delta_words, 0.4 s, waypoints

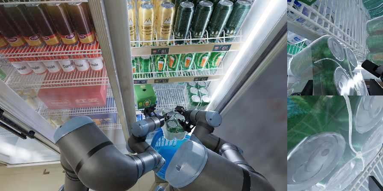R 241 876 495, -30 80 53, -69 -56 46, 88. L 159 860 466, 59 61 53, 64 -75 16, 88. Camera 890, 0 80 60, 100 0 0

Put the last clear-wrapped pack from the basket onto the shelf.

R left 5 up 2 near 1 tipaway 0 close 1 L right 2 up 4 tipaway 0
